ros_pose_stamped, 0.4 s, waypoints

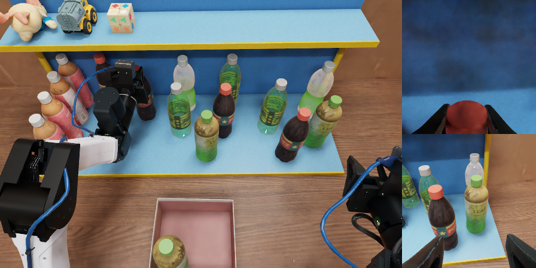R 263 -334 280, 95 -10 -28, -10 -99 0, 51. L 604 159 213, 99 -14 6, -14 -99 0, 28. Camera 24 -21 741, 56 0 -83, -2 -100 -1
right_pose: {position: {x: 0.2629, y: -0.3338, z: 0.2799}, orientation: {x: 0.799, y: -0.041, z: 0.599, w: 0.030}}
right_gripper: {position: 0.0510}
left_pose: {position: {x: 0.6038, y: 0.1587, z: 0.2134}, orientation: {x: 0.682, y: -0.049, z: 0.728, w: 0.050}}
left_gripper: {position: 0.0284}

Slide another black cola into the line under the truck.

right_pose: {position: {x: 0.2629, y: -0.3338, z: 0.2799}, orientation: {x: 0.799, y: -0.041, z: 0.599, w: 0.029}}
right_gripper: {position: 0.0513}
left_pose: {position: {x: 0.5706, y: 0.2342, z: 0.2584}, orientation: {x: 0.675, y: -0.005, z: 0.737, w: 0.001}}
left_gripper: {position: 0.0000}
